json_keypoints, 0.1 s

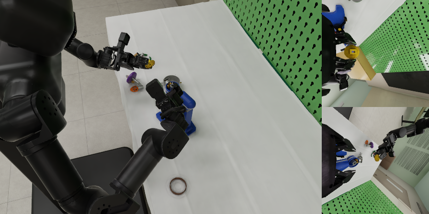R 428 1 275, 14 92 -37, 85 8 51, 60. L 388 181 264, 82 -55 15, -38 -34 86, 47. Camera 242 -662 1050, 14 60 -79, 97 -23 0
{"right": {"points": [411.3, -109.1, 319.5, 393.6, -2.0, 254.6, 461.7, 4.4, 295.4]}, "left": {"points": [288.9, 246.6, 246.0, 374.8, 169.4, 292.9, 400.6, 192.5, 235.1]}}

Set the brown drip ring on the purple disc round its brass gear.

{"right": {"points": [419.7, -139.2, 298.8, 403.8, -31.0, 235.1, 472.2, -26.3, 276.4]}, "left": {"points": [288.8, 246.4, 245.9, 377.0, 171.3, 287.9, 398.4, 190.4, 240.1]}}
